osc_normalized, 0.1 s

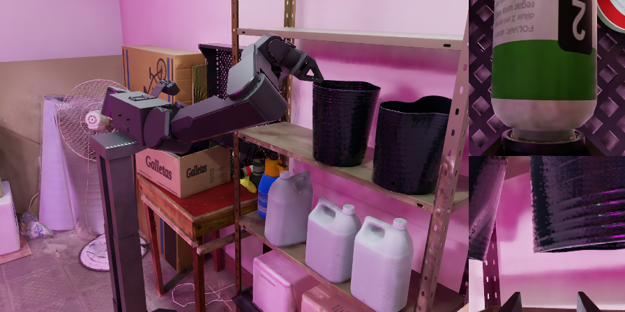R 373 -408 667, 78 -31 -55, 41 91 7, 32. L 718 264 160, 86 -4 -51, 4 100 -1, 40. Camera -502 -1208 848, 55 76 -34, 81 -59 0

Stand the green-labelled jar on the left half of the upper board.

[0.000, 0.000, 0.000, 0.000, 0.000, 0.000, 0.28, -0.006, -0.010, -0.003, -0.004, 0.009, -0.003, 1.00]
